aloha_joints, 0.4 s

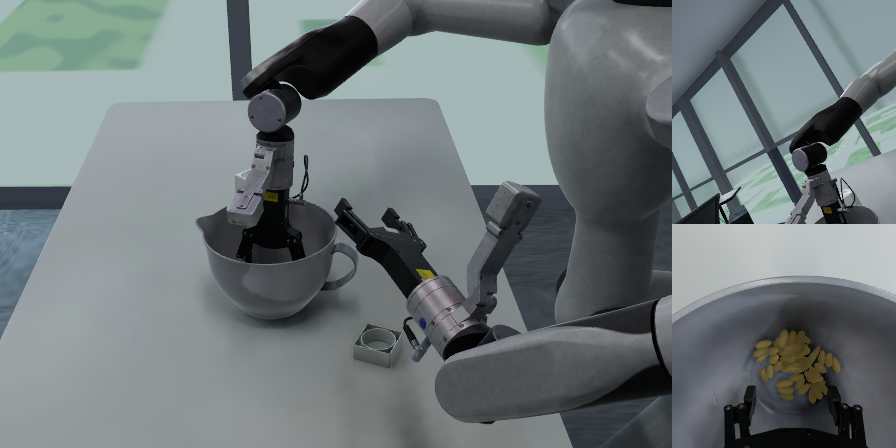R joints 85 34 -102 -78 43 53 43, 483 -117 65, 7 18 -98, 95 -31 1, 68. L joints -63 85 99 -111 -43 -55 -10, 355 155 308, 40 -89 22, -77 -46 -44, 68. Camera 437 1034 806, -4 -87 -50, -100 5 0
[-1.091, 1.479, 1.730, -1.932, -0.746, -0.966, -0.180, 0.98, 1.491, 0.593, -1.780, -1.364, 0.757, 0.922, 0.758, 0.99]

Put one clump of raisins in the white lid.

[-1.092, 1.479, 1.730, -1.932, -0.746, -0.966, -0.180, 1.00, 1.507, 0.522, -1.822, -1.288, 0.707, 0.818, 0.840, 0.41]
